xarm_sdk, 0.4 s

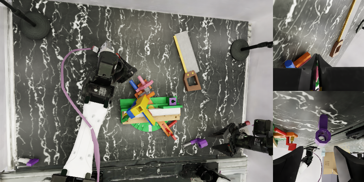R 188 -310 88, -13 39 -91, -90 -43 -6, 58. L 509 77 76, 45 -57 -69, 43 -54 72, 0. Camera 458 179 723, -6 -18 -98, 2 -98 18
right.set_servo_cartesian([188.0, -309.8, 87.5, -176.4, 24.3, -63.0])
right.set_gripper_position(539)
left.set_servo_cartesian([508.7, 77.3, 76.2, 133.6, -0.1, 38.5])
left.set_gripper_position(0)

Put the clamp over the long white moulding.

right.set_servo_cartesian([171.8, -295.7, 85.2, -180.1, 30.1, -69.6])
right.set_gripper_position(537)
left.set_servo_cartesian([508.8, 77.3, 76.2, 133.6, -0.1, 38.5])
